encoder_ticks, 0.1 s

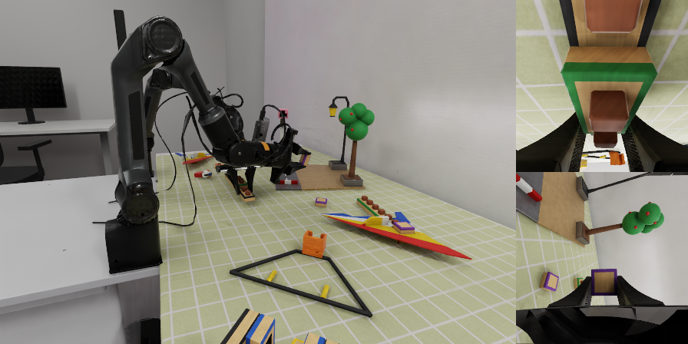R joints 13 94 -28 -5 -52 -74, 410 -194 139, 94 25 -21, 25 -15 96, 30. L joints -41 117 -78 -34 38 -107, 284 -75 26, 1 -49 -87, 100 -4 4, 31. Camera 32 -842 319, 35 89 -28, 93 -36 1
2197,3119,1725,1987,1462,1205,30,1580,3380,1160,1659,2480,826,31

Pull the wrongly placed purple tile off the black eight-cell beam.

2195,3123,1719,1991,1466,1203,0,1581,3394,1167,1636,2485,841,0
